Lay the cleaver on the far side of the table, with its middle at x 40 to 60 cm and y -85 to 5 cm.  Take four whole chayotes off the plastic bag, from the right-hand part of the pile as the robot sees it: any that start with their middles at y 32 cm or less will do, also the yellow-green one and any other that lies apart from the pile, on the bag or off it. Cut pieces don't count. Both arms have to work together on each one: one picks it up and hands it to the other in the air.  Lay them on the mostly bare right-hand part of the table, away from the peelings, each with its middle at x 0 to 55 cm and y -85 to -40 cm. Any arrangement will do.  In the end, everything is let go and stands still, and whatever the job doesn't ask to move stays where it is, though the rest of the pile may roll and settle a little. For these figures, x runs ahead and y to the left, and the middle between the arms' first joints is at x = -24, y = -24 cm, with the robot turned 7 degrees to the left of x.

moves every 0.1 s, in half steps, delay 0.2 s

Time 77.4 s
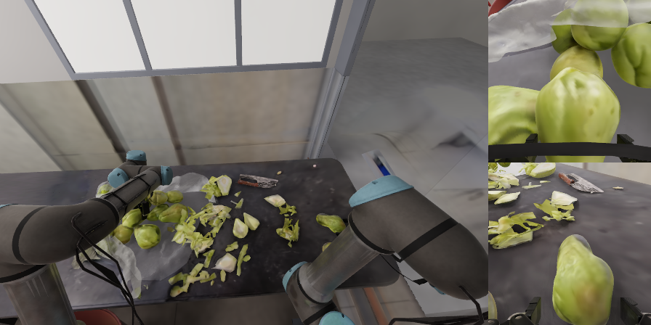C545 R605732377439567542560504580087 L368725385485592464427514567087

R513468494 L497508493498502502460
R511468494 L497506495498502502460
R511468494 L497504495500502502460
R511468494 L499502496
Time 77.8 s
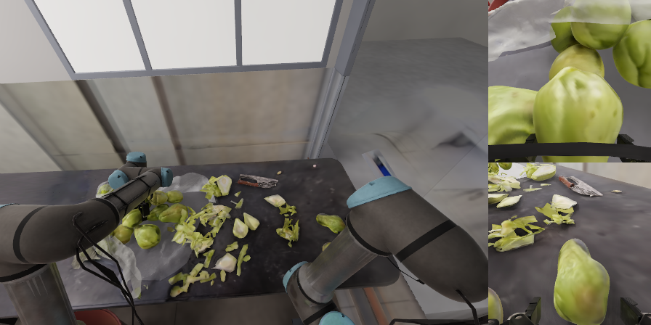C545 R606728376439567542560504580087 L368726385484592464427514567087

R509468495 L499502496500500500460
R507468497 L500500498500500500460
R504468499 L500496498500500500460
R504468499 L500492498
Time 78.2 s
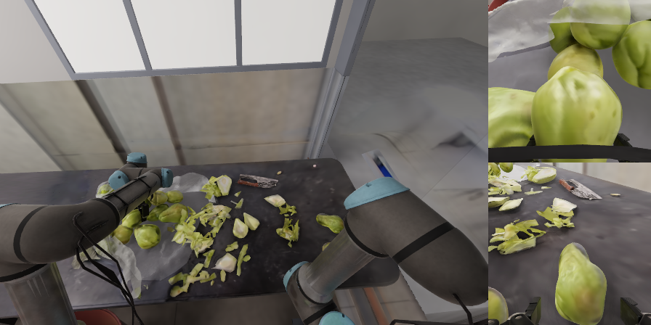C545 R607725375439567542560504580087 L367727385484592464427514567081

R502468498 L503486496
R502466500 L505478495
R502466500 L507470493
R502466500 L509466491
